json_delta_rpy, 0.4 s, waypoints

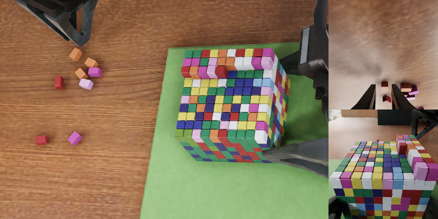R 326 10 28, -2 99 -14, 100 2 0, 81. L 414 243 24, -27 12 -95, -41 -91 0, 17. Camera 25 -203 698, 37 41 -83, 18 -91 -37

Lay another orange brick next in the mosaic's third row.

{"right": {"position": {"x": 0.1, "y": 0.0, "z": 0.3}, "rotation": {"roll": 0.0, "pitch": 0.1, "yaw": 0.0}, "grip": 0.83}, "left": {"position": {"x": -3.4, "y": 2.9, "z": -8.9}, "rotation": {"roll": 0.0, "pitch": 0.5, "yaw": 0.4}}}
